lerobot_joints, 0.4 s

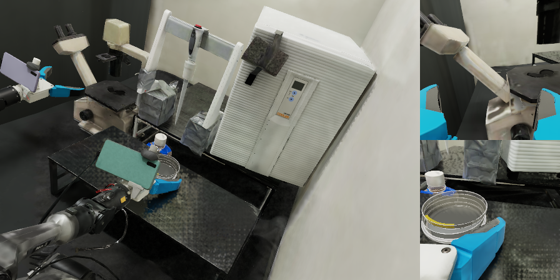R joints 4 46 -12 2 -19 134, 368 -266 169, 96 2 -28, 2 -100 0, 124. L joints -1 89 -37 -4 -51 147, 542 265 206, 100 0 1, 0 -99 -10, 147. Camera -252 -537 780, 81 19 -55, 39 -88 27
{"right_j1.pos": 4.2, "right_j2.pos": 45.6, "right_j3.pos": -11.9, "right_j4.pos": 1.9, "right_j5.pos": -18.6, "right_j6.pos": 134.1, "right_grip.pos": 85, "left_j1.pos": -0.5, "left_j2.pos": 88.8, "left_j3.pos": -37.3, "left_j4.pos": -3.6, "left_j5.pos": -50.9, "left_j6.pos": 146.5, "left_grip.pos": 100}

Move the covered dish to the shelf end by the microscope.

{"right_j1.pos": 4.3, "right_j2.pos": 45.7, "right_j3.pos": -9.7, "right_j4.pos": 1.8, "right_j5.pos": -22.5, "right_j6.pos": 134.2, "right_grip.pos": 85, "left_j1.pos": -0.5, "left_j2.pos": 88.8, "left_j3.pos": -37.3, "left_j4.pos": -3.6, "left_j5.pos": -50.9, "left_j6.pos": 146.5, "left_grip.pos": 100}
